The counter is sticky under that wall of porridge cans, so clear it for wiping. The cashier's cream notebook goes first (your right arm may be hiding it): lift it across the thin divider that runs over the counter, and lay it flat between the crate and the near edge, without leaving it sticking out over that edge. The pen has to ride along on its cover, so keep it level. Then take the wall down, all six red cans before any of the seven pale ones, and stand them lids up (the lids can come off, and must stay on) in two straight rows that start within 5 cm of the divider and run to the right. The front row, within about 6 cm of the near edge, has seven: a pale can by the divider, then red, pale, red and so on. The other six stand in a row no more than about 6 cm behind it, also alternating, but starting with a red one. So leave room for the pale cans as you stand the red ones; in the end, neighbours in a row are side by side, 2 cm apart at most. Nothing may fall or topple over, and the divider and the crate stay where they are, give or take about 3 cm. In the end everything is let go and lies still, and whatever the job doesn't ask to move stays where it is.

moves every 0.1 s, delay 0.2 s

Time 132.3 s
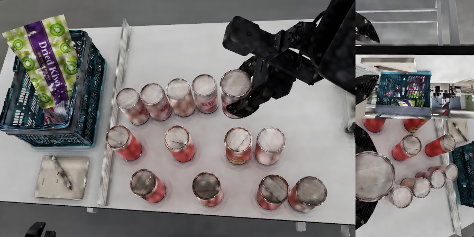C566 R506666332448584514525500597065e567560261 L380710267507531595502405531054e353614177

R498501472499497500490
R498501474500497500490
R499501468501496500490
R498502460499496500490
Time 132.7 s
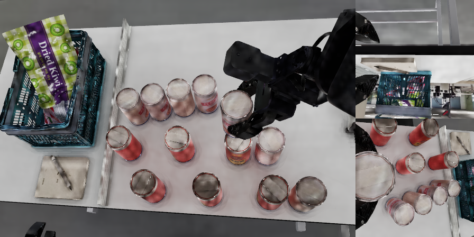C566 R506666320447584511521500598065e572559254 L380710267507531595502405531054e353614177

R498501473
R497500474500497500490
R499501468501496500490
R498502459499496500490
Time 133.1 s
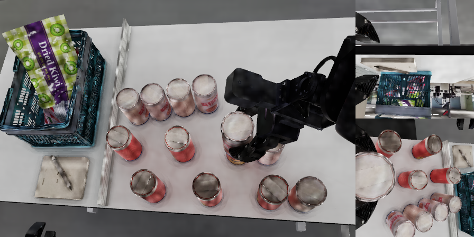C566 R505666308447584509516500599065e576560246 L380710267507531595502405531054e353614177

R498501473
R497506476500497501490
R498512471501496500490
R497513470
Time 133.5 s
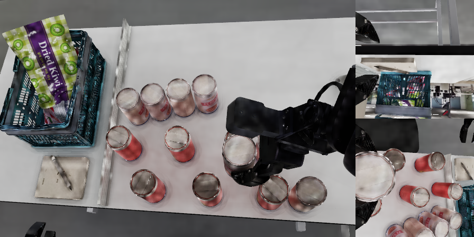C566 R505667297447584507512499599065e580562236 L380710267507531595502405531054e353614177

R497520479
R499530485499498500490
R501526486
R501528491
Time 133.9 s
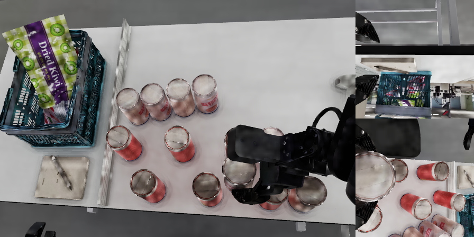C566 R505673289446584506509498600065e581565233 L380710267507531595502405531054e353614177

R500534497
R501535495
R501531495
R499526497
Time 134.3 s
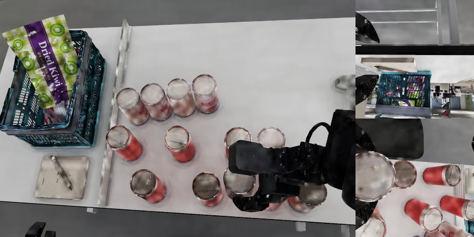C566 R505684287446584505508499600065e578566242 L380710267507531595502405531054e353614177

R499522497
R499518497
R499512497
R499509498
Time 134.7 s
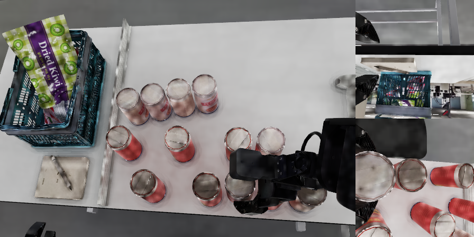C566 R505694287447584504508500600065e575570249 L380710267507531595502405531054e353614177

R499509499
R499509498
R498509498
R498508498
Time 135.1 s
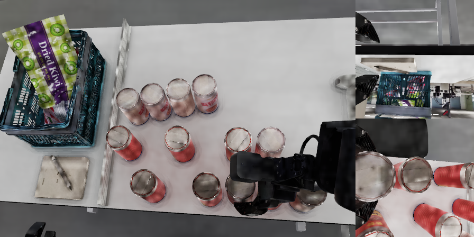C566 R505698287447584504508500600065e573572251 L380710267507531595502405531054e353614177

R498506499
R499505498
R498505498
R499503498
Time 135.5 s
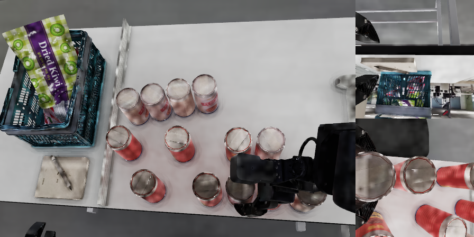C566 R505700287447584504508500600065e572574253 L380710267507531595502405531054e353614177

R498501499
R498501499
R498501499
R499501498
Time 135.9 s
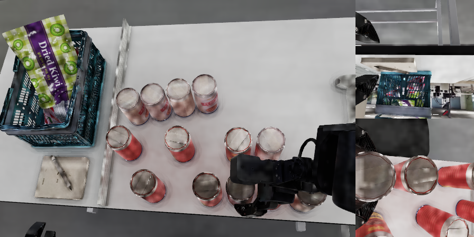C566 R505701286447584504508500600065e572574253 L380710267507531595502405531054e353614177

R499500498
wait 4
R500500500500500500516
R500500500500500500516
R500500500500500500514
R501501499500500500506
hold
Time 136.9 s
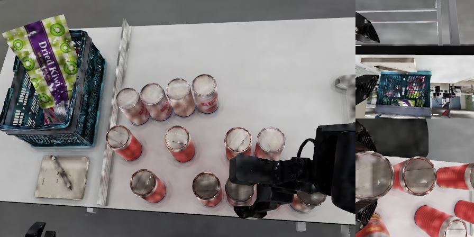C566 R505701286446584504507500600076e572574253 L380710267507531595502405531054e353614177

hold
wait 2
R501497500
R502492500
R503482500
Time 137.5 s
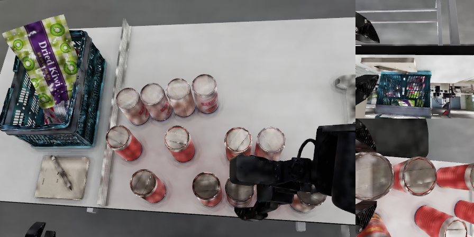C566 R505701286446584504507500600079e572574253 L380710267507531595502405531054e353614177

R503474500
R504463502
R504455503
R502457513501501500500
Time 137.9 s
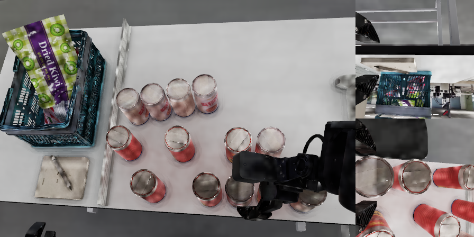C566 R507693286446584504507500600079e575570248 L380710267507531595502405531054e353614177

R499462521501502500500
R497474530501502500500
R495484536502503501500
R497493526
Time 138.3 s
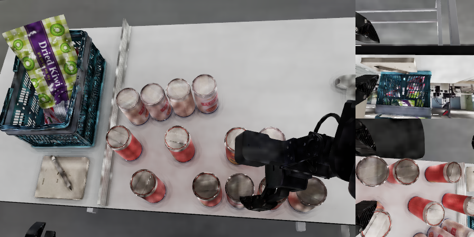C566 R508679291447585504509501600079e579565240 L380710267507531595502405531054e353614177

R496501525500501500500
R494505531499502500500
R493506538500502499500
R496505523
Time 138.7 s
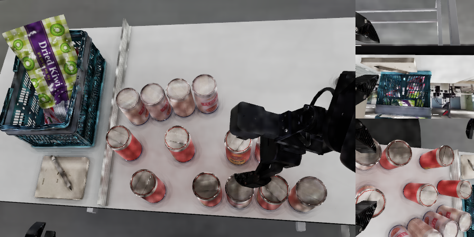C566 R506677302446584507512500599079e576563247 L380710267507531595502405531054e353614177

R495505523501501500500
R493507529500503501500
R491507537
R495505525500501500500
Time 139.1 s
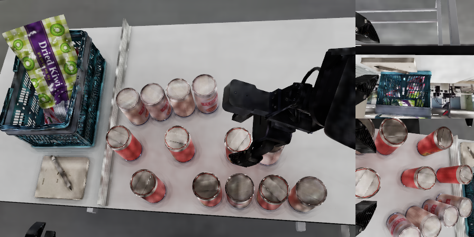C566 R504679313447584508515500599079e570564257 L380710267507531595502405531054e353614177

R495505524500502500505
R493507529500503500505
R491507536
R494505525500501500500
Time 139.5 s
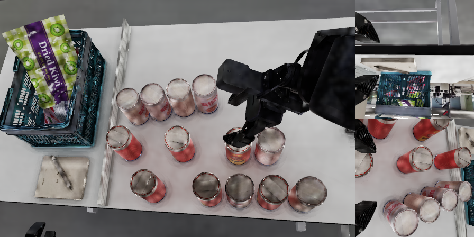C566 R502681325447584510518500598081e564567265 L380710267507531595502405531054e353614177

R494505525500502500500
R493506526500503500500
R492505527
R495504519
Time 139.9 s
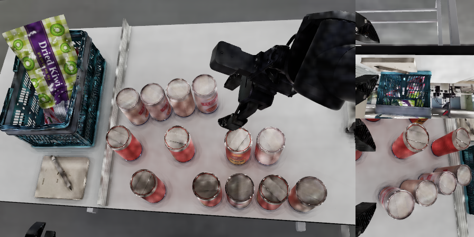C566 R499684336448585512521499598084e557570272 L380710267507531595502405531054e353614177

R496503516500501501500
R496503514
R496502512499501500500
R496501510
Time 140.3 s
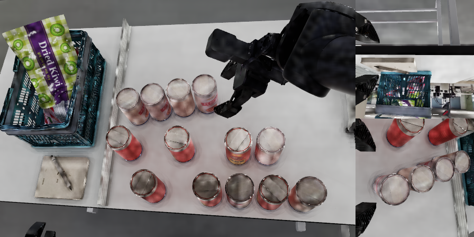C566 R498686344448584513523499597084e552574276 L380710267507531595502405531054e353614177

R496501508
R497502506
R496501506500501501500
R496500507
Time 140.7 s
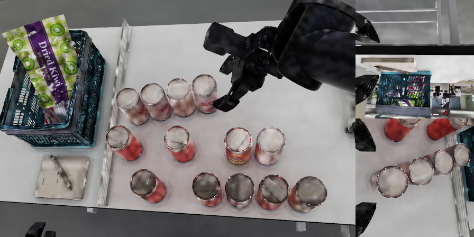C566 R497686348448585513524500597084e548576278 L380710267507531595502405531054e353614177

R496500506
R496500504
R497500501
R497499500
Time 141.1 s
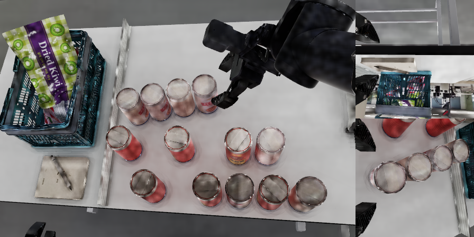C566 R497687350448584514525500597084e547577278 L380710267507531595502405531054e353614177

R497499500
R497499500
R497499500
R498499500
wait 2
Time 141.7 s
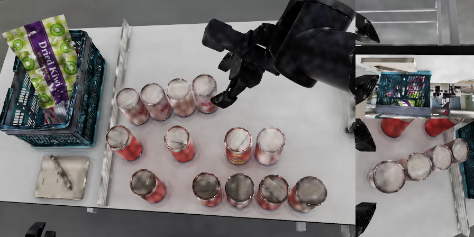C566 R496687350448584513525500597084e546578279 L380710267507531595502405531054e353614177

hold
R497505501
R494510502
R488521502
R484528504
R489520501
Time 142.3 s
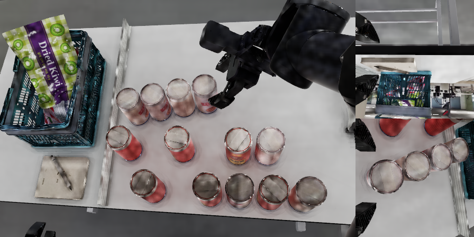C566 R494689351448584513524500597084e544580279 L380710267507531595502405531054e353614177

R491518501
R490521505
R489519501
R496512500
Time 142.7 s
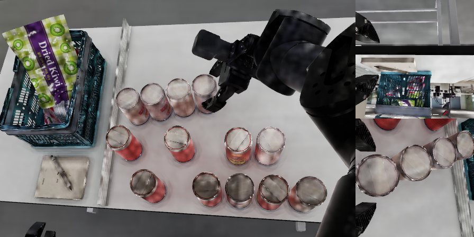C566 R489698353448584514525500597084e537587281 L380710267507531595502405531054e353614177

R501504502500501499464
R500501501500500500464
R501500500500500500470
R501500500500500500484
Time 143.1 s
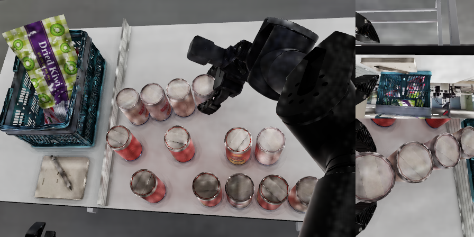C566 R487702353448584513525500597071e533591281 L380710267507531595502405531054e353614177

R501500500501500500484
R501500500501500500484
R502498500
R503496500
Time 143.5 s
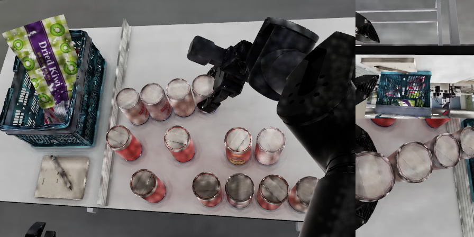C566 R487702353448584514525500597065e533591281 L380710267507531595502405531054e353614177

R504487501
R505478503
R505464505
R504454504
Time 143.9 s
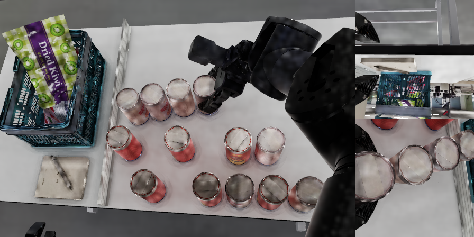C566 R487699352448584513524500597065e536588281 L380710267507531595502405531054e353614177

R502445505
R500440504
R499446504
R499454504
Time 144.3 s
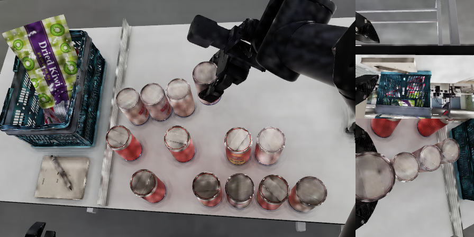C566 R489682352448585513525500597065e544575281 L380710267507531595502405531054e353614177

R499470502
R500480502
R500490501
R500495501
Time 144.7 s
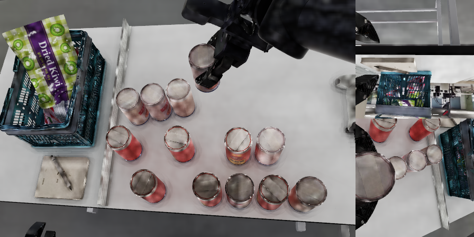C566 R489667353448584513524500597065e548565279 L380710267507531595502405531054e353614177

R500498501
R500498501
R500498501
R500498501
R501498501
R500498501
R500499501
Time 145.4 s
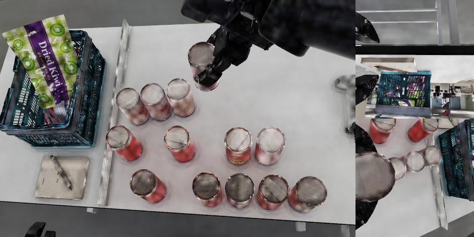C566 R489666353448584513524500597065e549564279 L380710267507531595502405531054e353614177

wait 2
R500503497
R499505494
R499512484499498500490
R499518478499497500490
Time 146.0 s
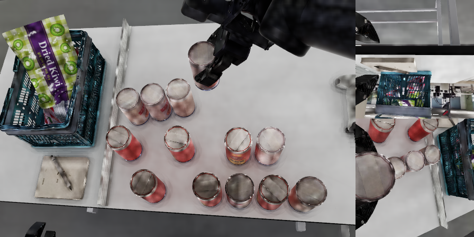C566 R489666353448584514525499597065e549564278 L380710267507531595502405531054e353614177

R499523472499496499490
R498524469499496500490
R497522471499496500490
R499523472500496500490
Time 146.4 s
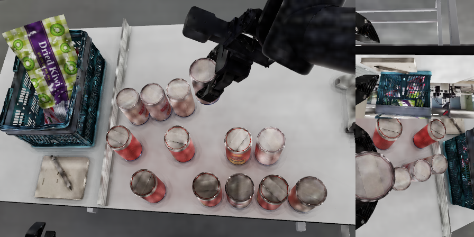C566 R489673344448584512521499598065e552566276 L380710267507531595502405531054e353614177

R498523471500496500490
R498525467499496500490
R498517476499497500490
R498518478499497500490
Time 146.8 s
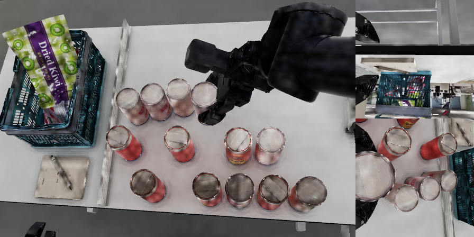C566 R488681334447584509516499599065e554569274 L380710267507531595502405531054e353614177

R498522477500497500490
R498526472499497500490
R499517481
R499513487499498500490
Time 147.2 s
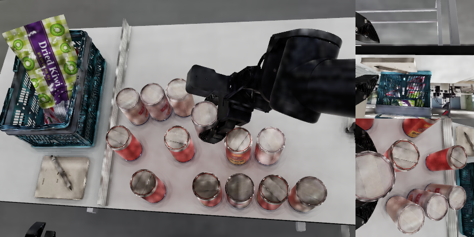C566 R488689325447585507512499599065e555572273 L380710267507531595502405531054e353614177

R499514488
R499516486500498500490
R499513488
R499509492
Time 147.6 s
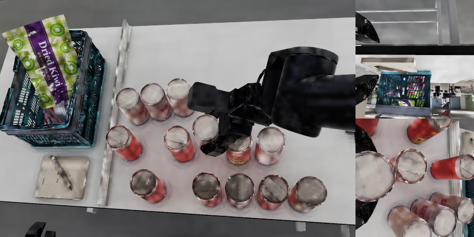C566 R488695320447585506510499600065e555575273 L380710267507531595502405531054e353614177

R499508494
R499508495
R499508495499498500490
R499508495
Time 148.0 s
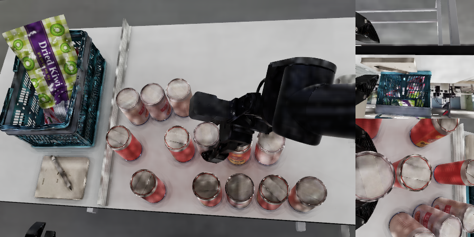C566 R487698317447584506509499600065e555577272 L380710267507531595502405531054e353614177

R499507496
R499506497
R499505498
R499503499
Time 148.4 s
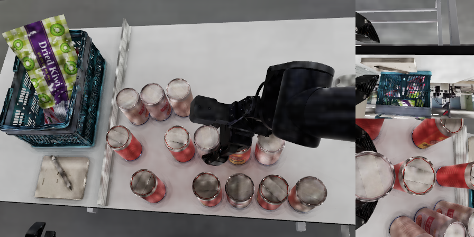C566 R487701316447585504508500600065e554579273 L380710267507531595502405531054e353614177

R499501499
hold
R498500499
R498500499
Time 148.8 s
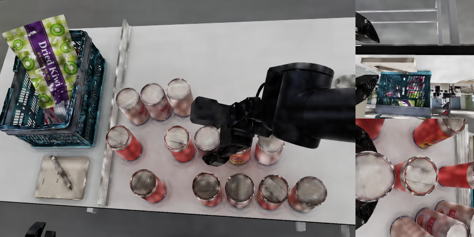C566 R488702316447585504508500600065e554579273 L380710267507531595502405531054e353614177

R498500499
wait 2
R499500499500500500516
R499500499500500500516
R500500500501500500514
R502501500500500500506
R503501499
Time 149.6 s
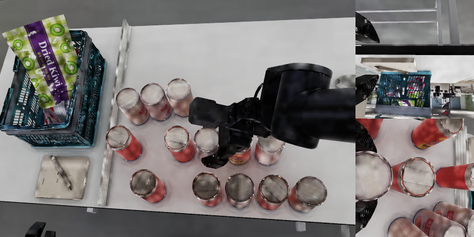C566 R486701316446584504507500600076e554579273 L380710267507531595502405531054e353614177

R503502500
R502501499
hold
R502496499
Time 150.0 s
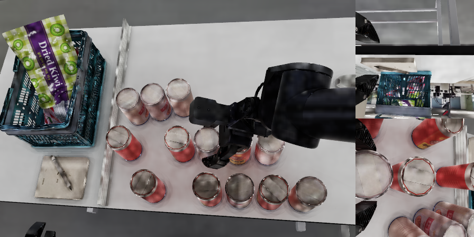C566 R487701316446584504507500600079e554579273 L380710267507531595502405531054e353614177

R502491499
R503477500
R505467500
R504456505
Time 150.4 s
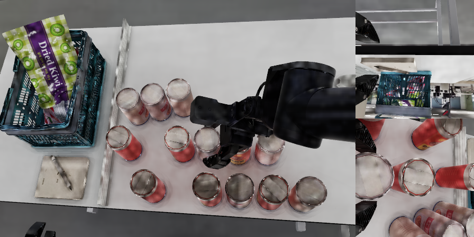C566 R488699315446584504507500600079e555577272 L380710267507531595502405531054e353614177

R503451508501501500500
R498454520501503500500
R494462529501504500500
R489478536501504500506
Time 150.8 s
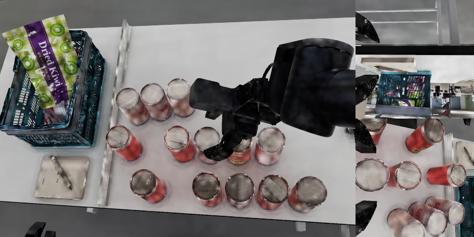C566 R489683317447584504509501600079e560567269 L380710267507531595502405531054e353614177

R487492538501504500506
R489500532501504500505
R490508529501504500500
R490514528500504500500
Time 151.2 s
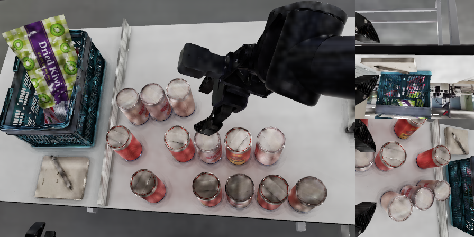C566 R485675330447584508515500599084e556564273 L380710267507531595502405531054e353614177

R490515526500504500500
R493510518
R494509513
R494510512500502500500
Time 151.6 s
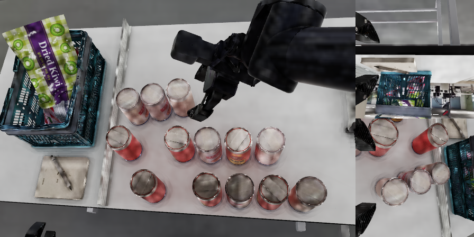C566 R482680341448585511521500598085e549569278 L380710267507531595502405531054e353614177

R494510511
R496508510
R496506508
R496504507500501501500
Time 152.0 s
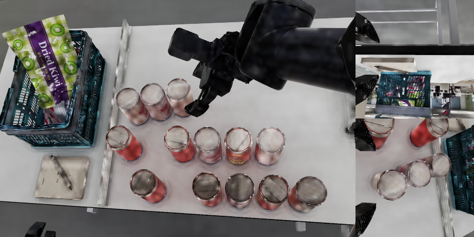C566 R480684345448585513523500597085e544573281 L380710267507531595502405531054e353614177

R497502504
R497502504
R496503505
R496504505500501500500
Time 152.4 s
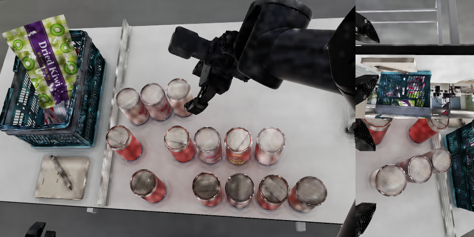C566 R480686347448584513524500597085e542575282 L380710267507531595502405531054e353614177

R497503504
R498501502
R498500502
hold
